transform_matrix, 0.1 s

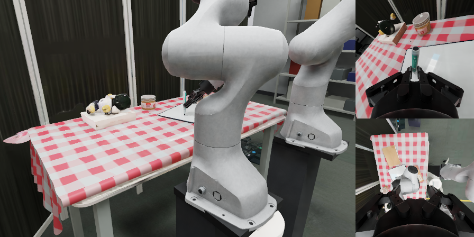R 340 -260 469, 4 -1 -100, -100 2 -4, 85. L 505 -113 60, 44 57 -69, 43 -81 -40, 14. Camera -323 641 378, 72 -60 -33, -64 -77 0
right matrix: -0.018 -0.999 0.043 0.340 -1.000 0.017 -0.010 -0.260 0.009 -0.043 -0.999 0.469; gripper: 0.085
left matrix: 0.786 0.431 0.444 0.505 0.121 -0.810 0.574 -0.113 0.607 -0.397 -0.688 0.060; gripper: 0.014

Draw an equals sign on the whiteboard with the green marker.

right matrix: -0.018 -0.999 0.043 0.340 -1.000 0.017 -0.010 -0.260 0.009 -0.043 -0.999 0.468
left matrix: 0.786 0.431 0.443 0.508 0.121 -0.810 0.573 -0.126 0.606 -0.397 -0.689 0.057; gripper: 0.001
